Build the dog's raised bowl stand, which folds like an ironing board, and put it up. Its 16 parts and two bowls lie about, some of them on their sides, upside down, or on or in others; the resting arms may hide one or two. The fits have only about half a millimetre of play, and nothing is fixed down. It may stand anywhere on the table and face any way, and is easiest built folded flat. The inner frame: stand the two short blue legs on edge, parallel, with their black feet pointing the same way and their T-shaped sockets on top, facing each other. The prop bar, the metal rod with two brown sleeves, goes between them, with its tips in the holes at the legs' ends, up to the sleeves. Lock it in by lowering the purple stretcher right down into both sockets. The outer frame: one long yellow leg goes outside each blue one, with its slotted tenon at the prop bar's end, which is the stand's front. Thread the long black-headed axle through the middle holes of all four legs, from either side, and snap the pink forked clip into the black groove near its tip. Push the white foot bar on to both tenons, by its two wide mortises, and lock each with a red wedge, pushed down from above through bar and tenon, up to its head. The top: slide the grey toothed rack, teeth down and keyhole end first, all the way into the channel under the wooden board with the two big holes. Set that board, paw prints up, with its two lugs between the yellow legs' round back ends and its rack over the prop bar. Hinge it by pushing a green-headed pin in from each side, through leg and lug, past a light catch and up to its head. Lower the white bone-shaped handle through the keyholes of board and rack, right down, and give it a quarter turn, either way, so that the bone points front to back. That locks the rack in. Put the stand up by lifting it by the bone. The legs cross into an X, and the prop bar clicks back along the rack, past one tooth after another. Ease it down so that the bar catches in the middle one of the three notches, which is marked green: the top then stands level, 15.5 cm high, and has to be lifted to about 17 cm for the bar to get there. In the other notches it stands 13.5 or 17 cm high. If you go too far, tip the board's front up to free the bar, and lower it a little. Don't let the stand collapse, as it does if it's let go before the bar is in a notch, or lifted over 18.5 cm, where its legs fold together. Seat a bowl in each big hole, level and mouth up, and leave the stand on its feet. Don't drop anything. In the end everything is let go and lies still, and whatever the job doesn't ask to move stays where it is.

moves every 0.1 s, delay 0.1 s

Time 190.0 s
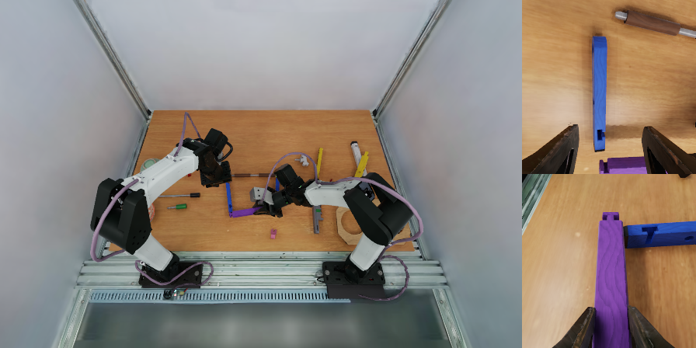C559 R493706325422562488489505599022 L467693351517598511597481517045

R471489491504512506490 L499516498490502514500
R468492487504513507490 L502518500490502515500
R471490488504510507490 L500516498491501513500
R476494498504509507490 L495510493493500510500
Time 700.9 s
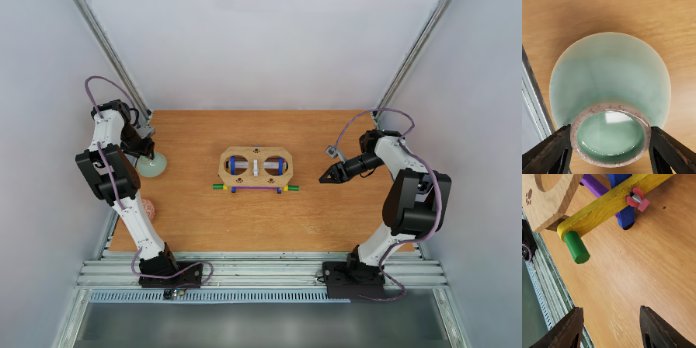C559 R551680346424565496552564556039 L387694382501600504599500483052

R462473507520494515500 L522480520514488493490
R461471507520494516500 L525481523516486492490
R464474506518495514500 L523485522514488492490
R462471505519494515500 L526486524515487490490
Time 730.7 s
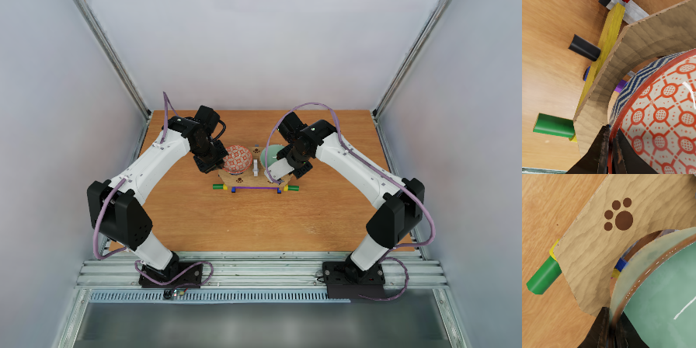C559 R523672351483596522439473575004 L468674356526595516584470546003

hold
R501501500
R501503500
R500503500 L500500500
R500503501 L500501500
R500502502 L500502500
R500503501 L500503499
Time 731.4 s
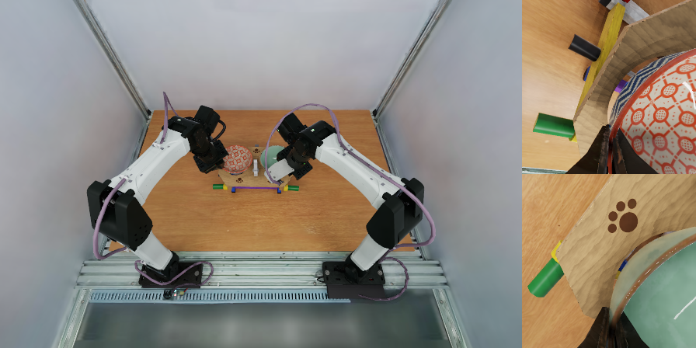C559 R523674351484596521439473575004 L468674357526595516584470546003

R500503501 L500504499
R500503501 L500505499
R500503501 L500504499
R500504501 L500504499
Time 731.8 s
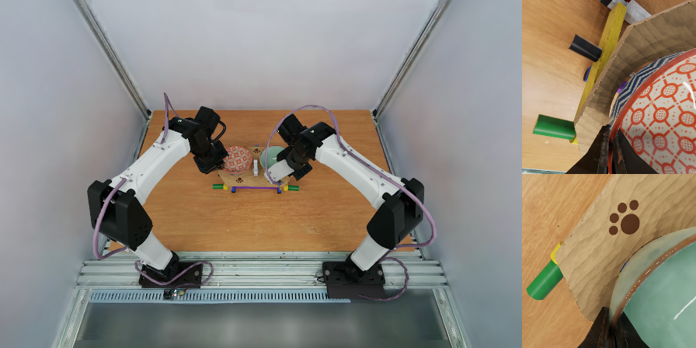C559 R523674351484596522439473575004 L468675356526595516584470546003

R500503501 L500503499
R500503501 L500503499
R500503502 L500503499
R500503501 L500503499
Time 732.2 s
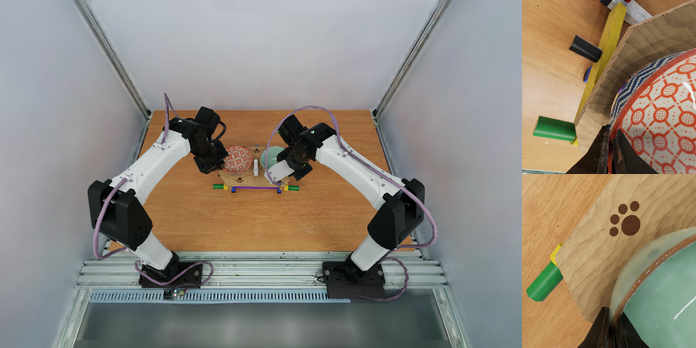C559 R523674351483596522439472575004 L468675357526595516584470546003

R500503501 L500502499
R500503501 L500502499
R500503501 L500502499
R500503501 L500502499
R500502501
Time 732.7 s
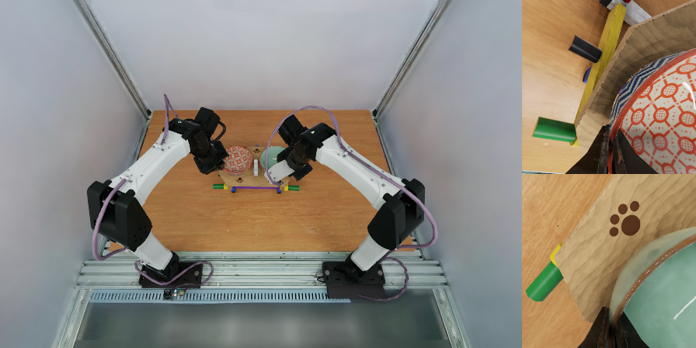C559 R523674351483596522439472575004 L468676357526595516583469546003

R500502501
R500502501
R500502501
R500502501
R500502501
R500502501
R499502501
R500502501
R499502501
R500502501
R499502501
R499502501
R499502501
R500502501
R500502501
hold
R499502501499499500521 L500501499499500500521
R499502501499499500521 L500501499499500500521
R499501500499499500518 L500500500500500500517
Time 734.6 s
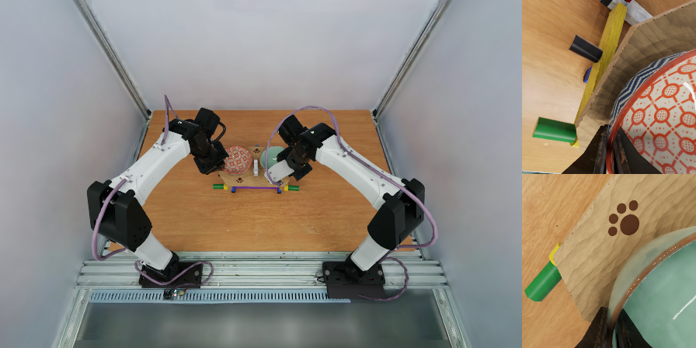C559 R522675351483596523440472574015 L468676356526595516583469546014

R502498495
R504496492
R505496493
R507486491 L498494500
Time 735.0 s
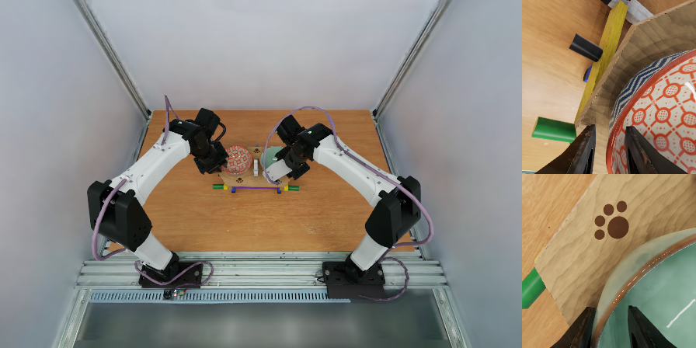C559 R521676352482596523439471574024 L468676356526595516583469546022

R509475490 L496489500
R510462490 L494485499
R510453491 L494480498
R511449489 L494477498
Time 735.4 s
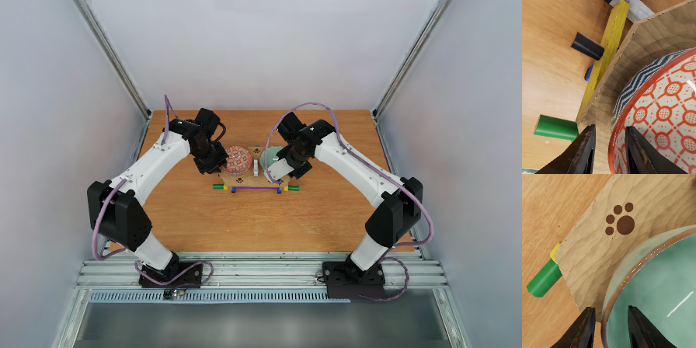C559 R522671351483596521438473574024 L468676356526595515583470546022

R512447487 L494478498
R513449487 L493479497
R512466489 L491473496
R510487490496502497500 L490466496
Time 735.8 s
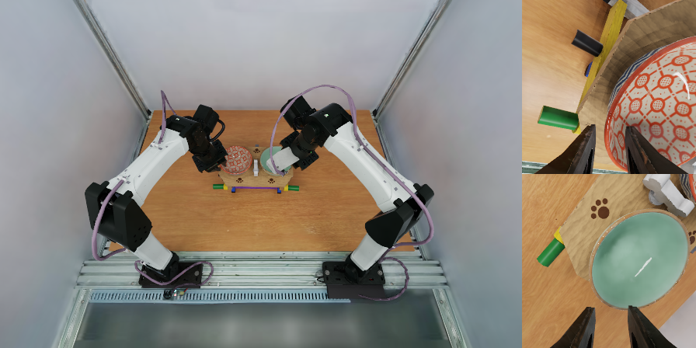C559 R523652349480594526439467572024 L467672355526596514583470546022

R508503493495502496500 L490469497
R506505496496502497500 L491470496
R504503500498502498500 L491474493
R503502501 L491473494
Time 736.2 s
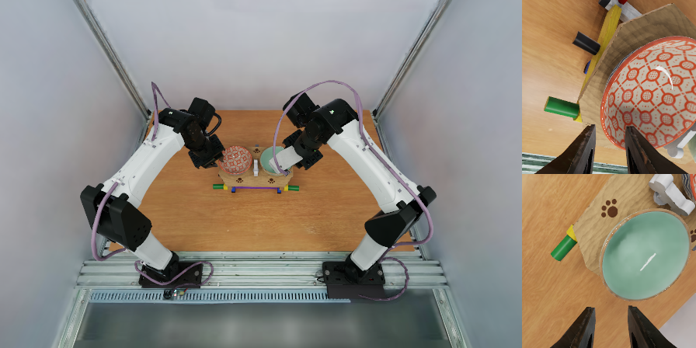C559 R525653347482596522438471573024 L466665355526595516583470546022

R502502501 L491474495
R502500502 L491479495
R501499502 L492483496
R501498502 L493485496
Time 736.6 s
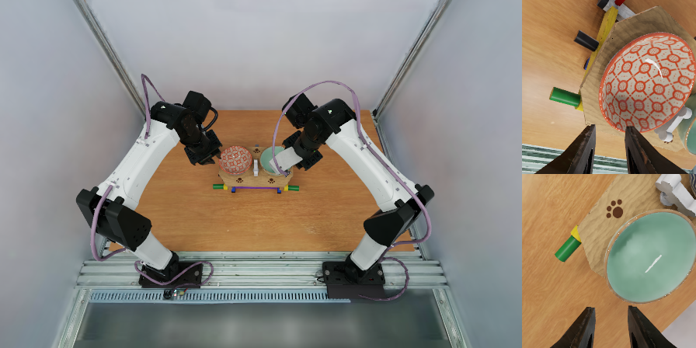C559 R525654347483596521438473574024 L465659354527595517583469546022

R501499502 L494486497
L493486497
L494487498
L494489499
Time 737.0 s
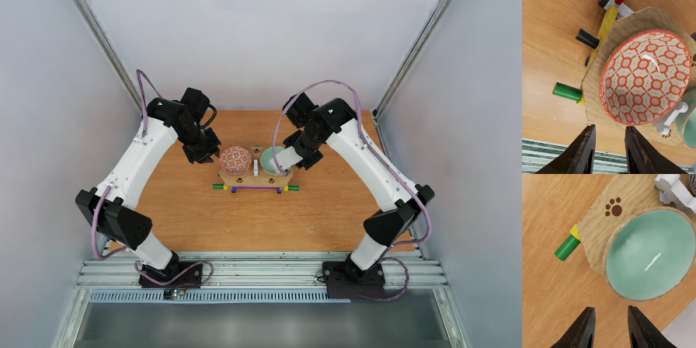C559 R525653347483596521439473574024 L465657354526595516583469546022

L495492499
L495493499
L495494500
L495493500
